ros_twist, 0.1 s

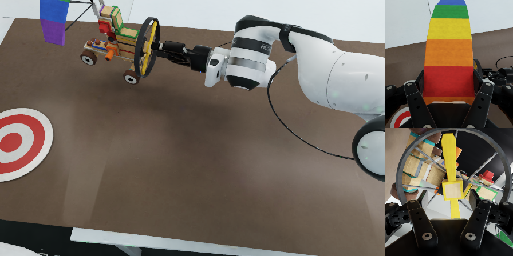R 628 185 187, 18 98 0, -43 8 90, 64. L 654 325 467, 50 -10 -86, -18 -98 1, 75. Camera -7 8 859, 49 6 -87, 10 -99 -1

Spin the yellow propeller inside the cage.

right_twist: {linear: {x: 0.001, y: -0.001, z: -0.003}, angular: {x: -0.38, y: -1.95, z: 0.02}}
right_gripper: {position: 0.064}
left_twist: {linear: {x: 0.000, y: 0.000, z: 0.000}, angular: {x: 0.00, y: 0.00, z: 0.00}}
left_gripper: {position: 0.034}
